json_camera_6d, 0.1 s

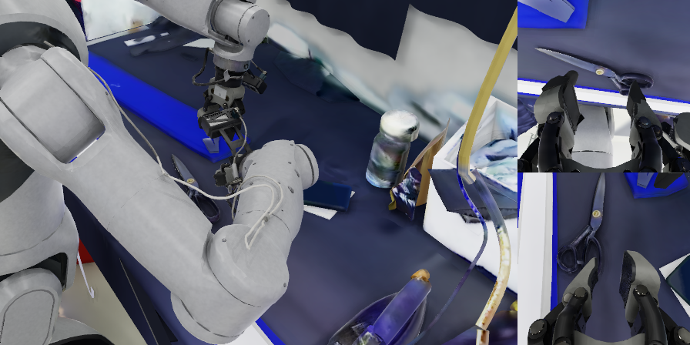R -64 0 1185, -42 -1 91, 86 -32 40, 24. L -85 -90 1302, -20 85 48, 76 44 -47, 48. Camera 865, 1 -77 -63
{"right": {"position": [-0.064, 0.000, 1.185], "rotation": [-0.289, -0.947, -0.142, 0.860, -0.322, 0.395], "gripper": 0.024}, "left": {"position": [-0.085, -0.090, 1.302], "rotation": [0.616, -0.275, 0.738, 0.763, 0.441, -0.472], "gripper": 0.048}}

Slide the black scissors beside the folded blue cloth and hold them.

{"right": {"position": [-0.067, 0.006, 1.194], "rotation": [-0.313, -0.944, -0.109, 0.852, -0.329, 0.408], "gripper": 0.024}, "left": {"position": [-0.122, -0.092, 1.316], "rotation": [0.448, -0.400, 0.799, 0.883, 0.337, -0.326], "gripper": 0.042}}
